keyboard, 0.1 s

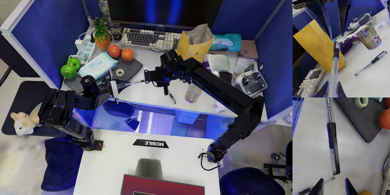R 58 694 479, -42 82 39, -12 -47 87, 23. L -79 717 461, 97 0 24, 18 66 -73, 8. Camera 894, 1 88 47, 100 -1 0

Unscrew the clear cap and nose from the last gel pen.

R> d4 f5 s2 k1 e4 L> k10 l3 x8
